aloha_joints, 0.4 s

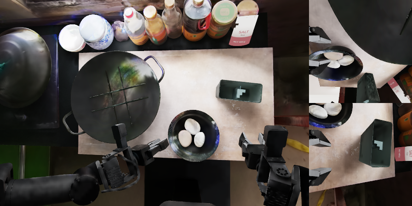R joints 43 -49 7 -151 -82 39 -67, 203 -208 145, 46 -1 -89, -1 -100 0, 46. L joints -34 73 -110 -136 104 -19 20, 170 96 101, 32 -63 -71, 12 -71 69, 35. Camera 280 12 871, 5 14 -99, 1 -99 -14
[-0.592, 1.276, -1.927, -2.376, 1.816, -0.329, 0.341, 0.33, 0.750, -0.859, 0.122, -2.628, -1.430, 0.688, -1.166, 0.43]

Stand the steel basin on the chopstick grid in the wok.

[-0.579, 1.247, -1.929, -2.345, 1.810, -0.342, 0.336, 0.33, 0.790, -0.888, 0.071, -2.640, -1.435, 0.676, -1.136, 0.44]
